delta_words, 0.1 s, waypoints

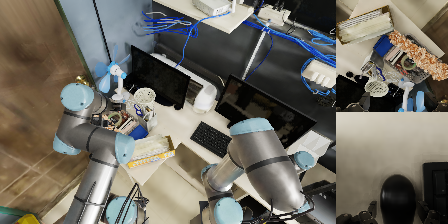R 611 1064 305, 6 100 7, -79 0 61, 69. L -230 662 468, 2 87 49, -100 1 1, 88. Camera 1086, 2 82 57, 100 -2 0

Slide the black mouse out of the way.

R up 1 tipaway 0 close 41
